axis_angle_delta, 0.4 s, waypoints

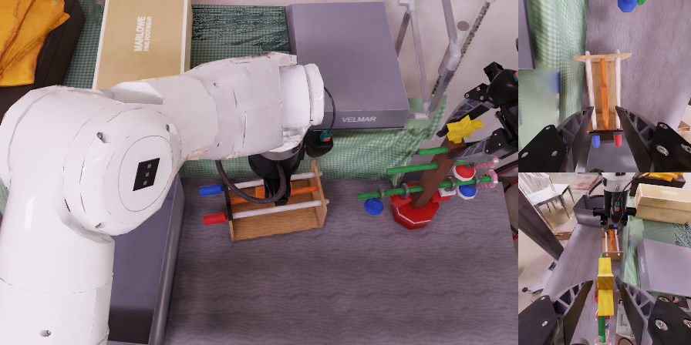R 430 -277 155, -12 63 -77, 99 17 -1, 43. L 422 -12 27, 0 1 -100, -99 -13 0, 44. Camera 24 3 876, 44 0 -90, 1 -100 0

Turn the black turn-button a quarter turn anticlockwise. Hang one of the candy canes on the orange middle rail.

right position: -0.5 -4.4 3.8; rotation: 0.23 -0.09 -0.97 12.9; gripper: 4.4
left position: -0.7 4.4 0.8; rotation: 0.01 -0.01 -1.00 14.1; gripper: 4.4
